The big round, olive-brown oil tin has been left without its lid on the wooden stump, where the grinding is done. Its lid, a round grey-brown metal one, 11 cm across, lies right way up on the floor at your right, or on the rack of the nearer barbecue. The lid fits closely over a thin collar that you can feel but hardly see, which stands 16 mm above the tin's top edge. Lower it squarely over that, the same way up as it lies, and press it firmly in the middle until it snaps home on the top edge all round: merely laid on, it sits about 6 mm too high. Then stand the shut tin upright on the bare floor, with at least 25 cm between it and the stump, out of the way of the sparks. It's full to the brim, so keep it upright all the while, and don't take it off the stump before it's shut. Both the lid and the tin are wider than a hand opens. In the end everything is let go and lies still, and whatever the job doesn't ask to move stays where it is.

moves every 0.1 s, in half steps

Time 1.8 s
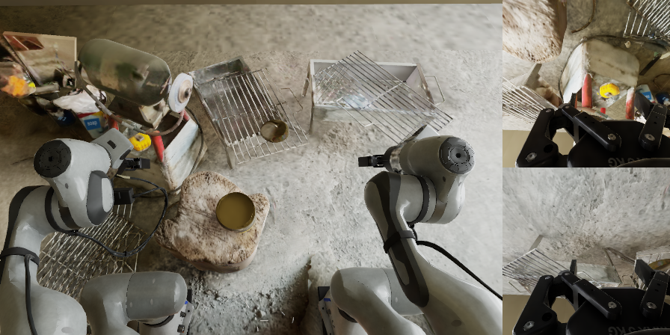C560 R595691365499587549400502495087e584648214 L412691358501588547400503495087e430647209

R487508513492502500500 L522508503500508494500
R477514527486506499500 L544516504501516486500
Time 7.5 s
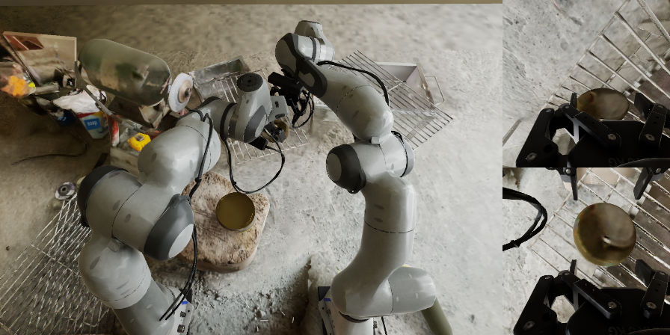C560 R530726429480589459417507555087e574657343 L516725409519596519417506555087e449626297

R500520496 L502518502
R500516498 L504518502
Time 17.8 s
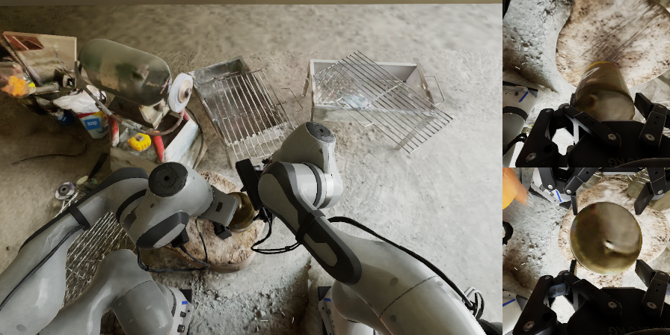C560 R498702332457590490460491591088e582632233 L481702324520596518459492591088e379650232

R483496489 L510494505
R483496489 L510494505
R483496489 L510494505
R483496489 L510494505
R483496489 L510494505
R483496489 L510494505
R490498493 L502494500
R498500498 L494496498
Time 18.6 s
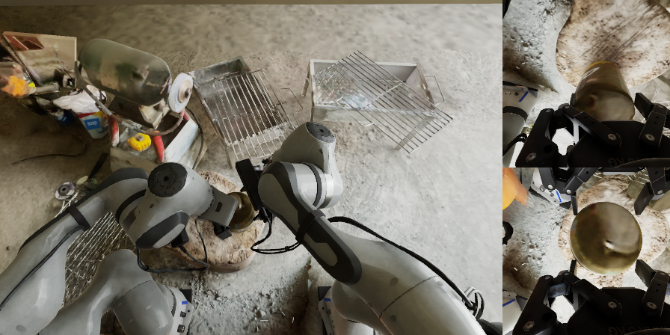C560 R498702332457590490460491591088e582632233 L481702324521596518459492591088e378650232

R508502500 L486498493
R518504507 L480500493
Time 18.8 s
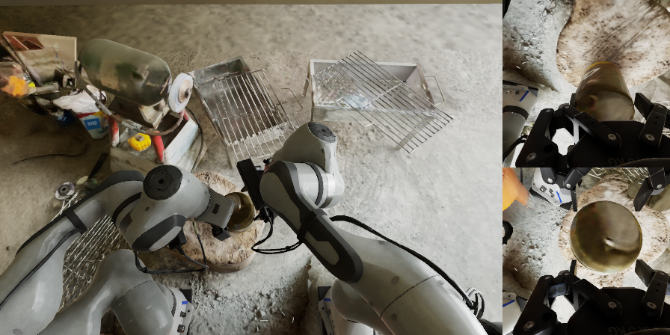C560 R499703332456589489460491591087e583632233 L480702323522596518459492591088e377652231

R518504509 L486478493500500502500
R514506509 L494456498500500504500
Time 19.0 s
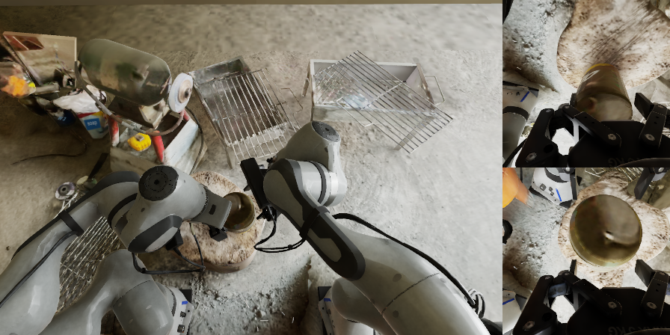C560 R501703333456589489460491591087e583632233 L479699323521596518459491591088e377653230

R512512509498498502500 L506446498498500506460
R515518513498498506500 L512452501498500506460
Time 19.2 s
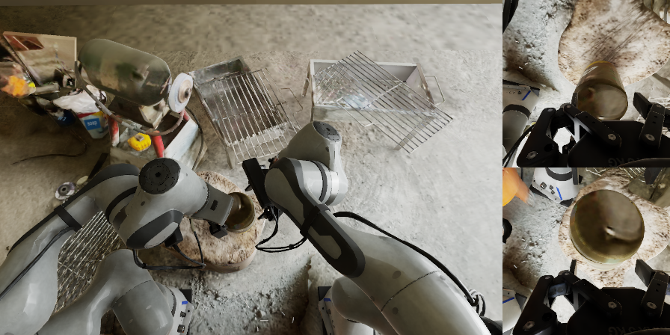C560 R502705334455589488459491591087e583631234 L480694323519597518460491591080e379650232

R511524513498500508500 L528470509498500506460
R506528508498500508500 L537482514498498506460
